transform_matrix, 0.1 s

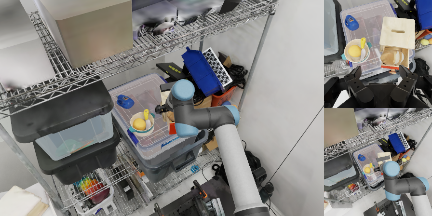R 533 -38 475, 46 -10 -88, -21 -98 1, 85. Camera -99 352 1318, 58 -32 -74, -48 -88 1
matrix: 0.865 -0.208 0.457 0.533 -0.180 -0.978 -0.105 -0.038 0.469 0.008 -0.883 0.475; gripper: 0.085

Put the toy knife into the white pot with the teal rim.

done
